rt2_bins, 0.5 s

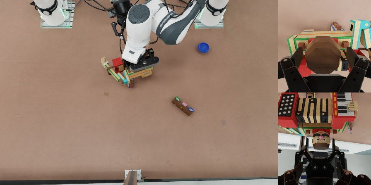R 386 5 317, 81 29 -50, -33 94 1, 70. L 468 30 226, 1 0 -100, 31 -95 1, 82. Camera 885 16 1050, -32 2 -95, 1 100 2

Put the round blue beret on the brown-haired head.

0 128 128 128 128 128 128 54 118 151 170 127 136 126 18
